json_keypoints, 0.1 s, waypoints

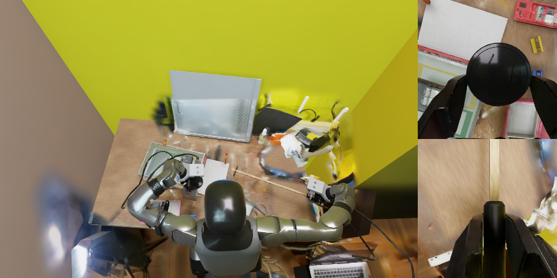R 160 -374 111, 18 38 -91, 90 -44 -1, 18. L 230 116 160, -1 -41 -91, -100 -1 2, 60. Camera -143 41 1156, 50 1 -87, -3 -100 -2
{"right": {"points": [139.0, -418.8, 219.9, 143.4, -365.2, 111.0, 177.5, -382.0, 110.7]}, "left": {"points": [231.1, 165.4, 269.5, 189.7, 116.0, 160.7, 269.6, 117.0, 159.2]}}

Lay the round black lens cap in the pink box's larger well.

{"right": {"points": [139.5, -418.9, 219.8, 151.8, -369.3, 110.8, 169.7, -378.2, 110.6]}, "left": {"points": [216.0, 183.7, 270.8, 200.1, 131.1, 162.3, 238.8, 135.4, 161.6]}}
